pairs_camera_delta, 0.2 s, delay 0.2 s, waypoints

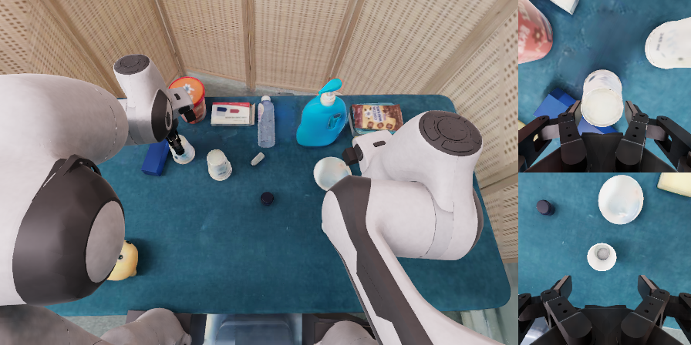R 221 71 625, 0 36 93, 96 -26 9, 85. L -256 -90 856, -1 39 92, 51 80 -33, 56. Camera 849, 0 -37 -93

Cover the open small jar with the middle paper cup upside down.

R: position x=+0 y=+0 z=+1 rotation rx=+0.0 ry=-0.3 rz=-0.4 | L: position x=+2 y=-5 z=+21 rotation rx=+1.1 ry=+0.6 rz=-0.9 grip=+1
